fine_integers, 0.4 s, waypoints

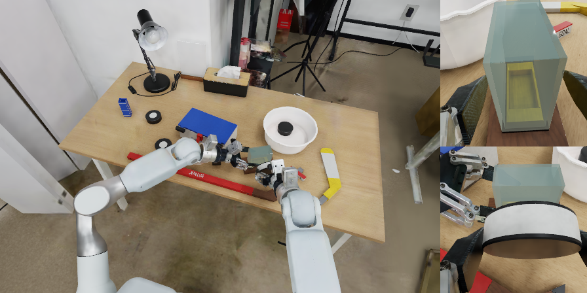R 593 -201 120, 73 36 -58, 44 -90 0, 76. L 668 -151 62, 40 -84 -37, -90 -43 0, 66. Camera 30 -184 952, 58 17 -79, 28 -96 0
59287,-20093,11992,-25571,-5921,-13182,7574,66843,-15143,6215,18593,-11713,12631,6627

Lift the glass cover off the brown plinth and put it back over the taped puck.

59289,-20103,11987,-25556,-5928,-13185,3431,67922,-16825,4963,18570,-11643,12672,6624
